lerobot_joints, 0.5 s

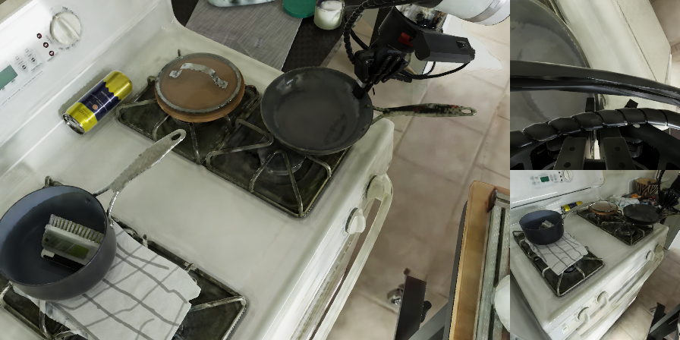R joints -20 -10 -17 -142 32 131 -17, 423 -212 91, 31 33 -89, -60 -66 -45, 5. Camera 380 452 785, 20 -51 -84, -93 -36 0
{"j1.pos": -20.0, "j2.pos": -9.7, "j3.pos": -16.9, "j4.pos": -141.5, "j5.pos": 31.6, "j6.pos": 131.1, "j7.pos": -16.7, "grip.pos": 5}

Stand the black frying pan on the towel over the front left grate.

{"j1.pos": -20.7, "j2.pos": -12.6, "j3.pos": -16.9, "j4.pos": -141.1, "j5.pos": 30.5, "j6.pos": 127.9, "j7.pos": -14.6, "grip.pos": 0}
